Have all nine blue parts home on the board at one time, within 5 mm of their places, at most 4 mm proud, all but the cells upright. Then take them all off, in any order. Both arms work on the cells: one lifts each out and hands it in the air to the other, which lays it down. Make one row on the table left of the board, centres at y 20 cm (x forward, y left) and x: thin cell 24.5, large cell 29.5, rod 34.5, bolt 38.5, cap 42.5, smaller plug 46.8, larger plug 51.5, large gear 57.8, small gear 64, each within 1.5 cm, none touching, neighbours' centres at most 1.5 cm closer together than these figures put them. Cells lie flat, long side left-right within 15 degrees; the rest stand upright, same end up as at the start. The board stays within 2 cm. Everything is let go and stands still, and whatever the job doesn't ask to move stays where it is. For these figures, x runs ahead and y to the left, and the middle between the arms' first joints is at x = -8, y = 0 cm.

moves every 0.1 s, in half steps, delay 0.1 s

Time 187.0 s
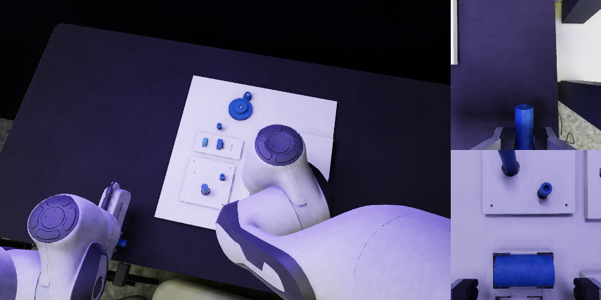C570 R518688296500600500520500598078e542553221 L440695268500600497478497402014e429543230

R501494496 L501524517506496500490
R501494496 L501522517506496500490
R501494496 L501520517506496500490
R501494496 L499516516507496498490
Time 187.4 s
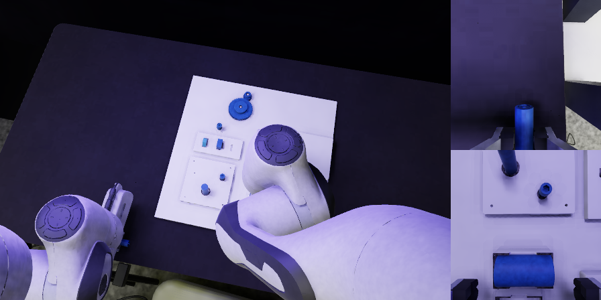C570 R518688296500600500520500598078e542553221 L440698269499600497479497402014e430546235

R501494496 L500510515507496498490
R501494496 L498504514507496498490
R501496496 L497502516506498500490
R501496496 L499498516506498500490
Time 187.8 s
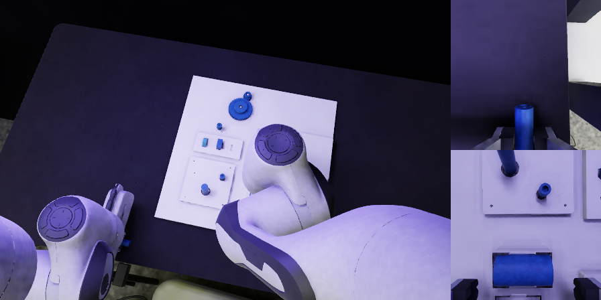C570 R518688296500600500520500598078e542553220 L440700269500600497479497402014e430547237

R502498494 L500498515506498500490
R500500494 L500500513506498500490
R500500494 L500502506
L501506503
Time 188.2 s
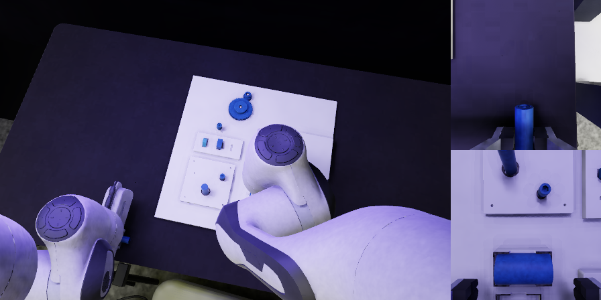C570 R519687296500600500520500598078e542552220 L440700270500600499479499402014e430547238

L500506500
L500506500
L497506501
L497504501
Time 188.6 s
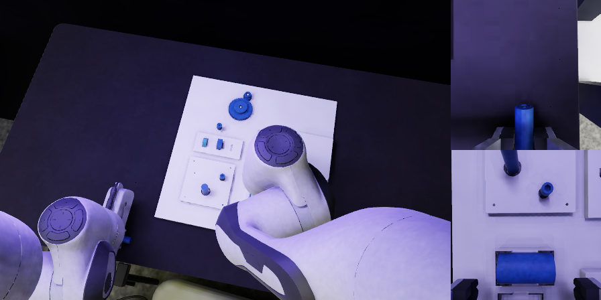C570 R519687295500600500520500598078e542552220 L440701270500600500479500402014e430548239

L497504501
L497504501
L497504501
hold
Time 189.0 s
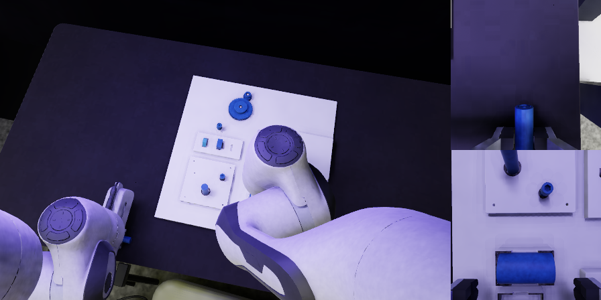C570 R519687295500600500520500598078e542552220 L440701270500600500480500402014e430548239

hold
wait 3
R499514502 L500502500
R499528502 L502500501
R499542502 L502500501500500500514
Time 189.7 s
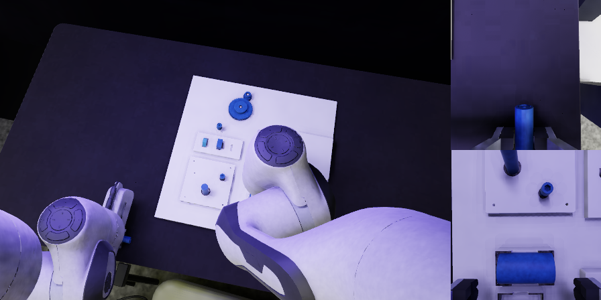C570 R519687295500600500520500598078e542552220 L440701270500600500480500402014e430548239

R499556504 L502500501500500500513
R498552506 L502500501500500500513
R497542510
R498530514 L499482497
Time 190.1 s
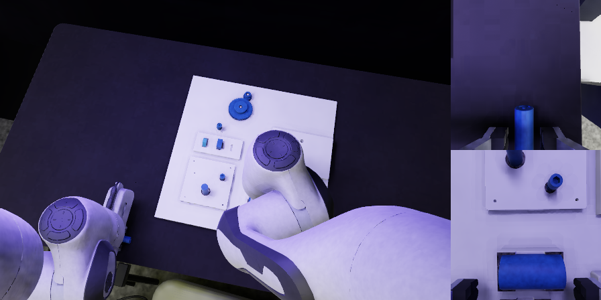C570 R519691294501600499521501598078e542554221 L440701270500600500480500402026e430549240

R499522516 L497466495
R498518518 L497436495
R498518518 L500406494
R499518516 L505394489
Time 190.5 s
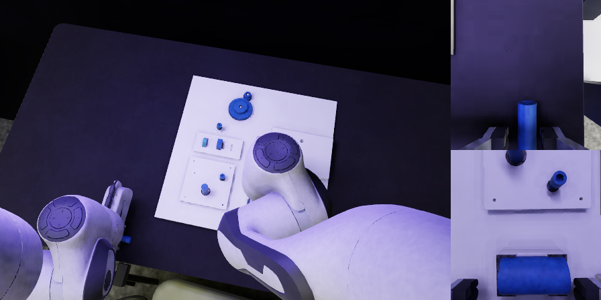C570 R519692294501600499521501598078e542555223 L439700272499600500480500402026e430548237

R498516512 L518378483495496494500
R498512506 L527374473490488491500
R499504502 L523398467488488490500
L527420468482480484500
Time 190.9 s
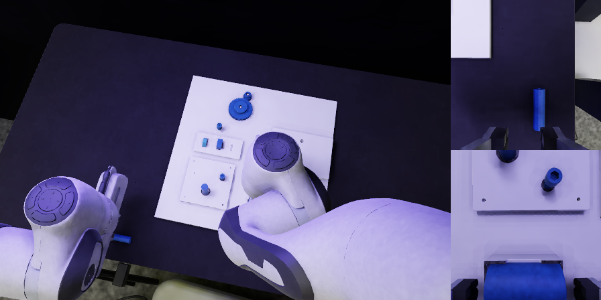C570 R518695295500600500520500598078e542557225 L440687276498600499481499402026e427540224

R501494498 L532440472475472480500
R501494498501500498489 L538452478469466478500
R501494498501500498489 L547454490466464475500
R501494498 L552454501466464475534
